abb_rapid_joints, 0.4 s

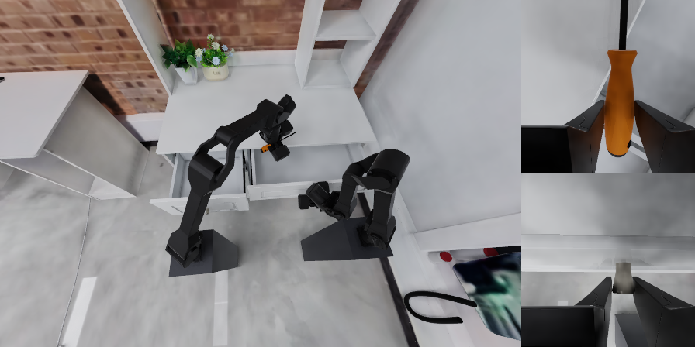R joints 47 119 12 41 24 41, 202 -197 -118, 54 -2 -84, 0 -100 2, 15. L joints -41 132 113 -58 -7 25, 393 -1 49, 25 -5 -97, -88 -42 -20, 22. Camera -50 78 666, 45 -4 -89, -8 -100 0
T_ROB_R: MoveAbsJ [46.9,119.3,11.6,41.0,23.9,41.3], vmax, fine, tool0;
T_ROB_R: g_MoveTo 14.6;
T_ROB_L: MoveAbsJ [-40.9,132.2,112.6,-57.6,-7.1,25.3], vmax, fine, tool0;
T_ROB_L: g_MoveTo 21.9;

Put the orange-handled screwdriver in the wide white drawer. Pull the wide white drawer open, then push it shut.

T_ROB_R: MoveAbsJ [54.2,118.4,8.6,39.2,25.9,49.1], vmax, fine, tool0;
T_ROB_R: g_MoveTo 7.4;
T_ROB_L: MoveAbsJ [-48.3,134.0,116.6,-66.1,-0.5,-2.3], vmax, fine, tool0;
T_ROB_L: g_MoveTo 14.8;
